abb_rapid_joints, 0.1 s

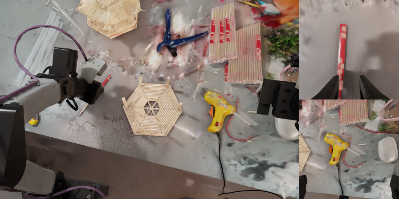R joints -13 75 90 -80 -7 -12, 274 -271 311, 44 2 -90, 1 -100 -2, 90. L joints 3 96 42 -16 19 19, 324 192 33, 34 -31 -89, -36 -92 18, 22. Camera 57 -20 835, 31 5 -95, 15 -99 0
T_ROB_R: MoveAbsJ [-12.7,74.9,89.8,-79.5,-6.7,-11.5], vmax, fine, tool0;
T_ROB_R: g_MoveTo 89.6;
T_ROB_L: MoveAbsJ [2.9,96.2,42.3,-15.8,18.8,18.6], vmax, fine, tool0;
T_ROB_L: g_MoveTo 22.1;

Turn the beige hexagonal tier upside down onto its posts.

T_ROB_L: MoveAbsJ [-0.3,81.8,46.1,-26.4,14.2,15.7], vmax, fine, tool0;
T_ROB_L: g_MoveTo 22.6;
